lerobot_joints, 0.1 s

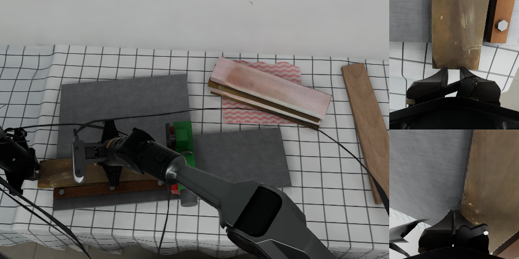R joints 61 142 -122 1 37 -48, 305 255 47, 26 54 -80, -90 -16 -40, 0. L joints 22 97 -50 -8 48 -73, 248 401 44, 0 -8 -100, -98 -21 2, 16. Camera -12 -8 876, 43 6 -90, 8 -100 -2
{"right_j1.pos": 60.9, "right_j2.pos": 142.4, "right_j3.pos": -122.5, "right_j4.pos": 1.2, "right_j5.pos": 36.6, "right_j6.pos": -48.4, "right_grip.pos": 0, "left_j1.pos": 21.6, "left_j2.pos": 97.2, "left_j3.pos": -49.9, "left_j4.pos": -7.5, "left_j5.pos": 48.4, "left_j6.pos": -73.1, "left_grip.pos": 16}

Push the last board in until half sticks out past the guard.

{"right_j1.pos": 61.1, "right_j2.pos": 140.9, "right_j3.pos": -119.2, "right_j4.pos": -0.1, "right_j5.pos": 37.6, "right_j6.pos": -46.9, "right_grip.pos": 0, "left_j1.pos": 18.8, "left_j2.pos": 95.0, "left_j3.pos": -47.2, "left_j4.pos": -8.1, "left_j5.pos": 47.6, "left_j6.pos": -75.5, "left_grip.pos": 16}
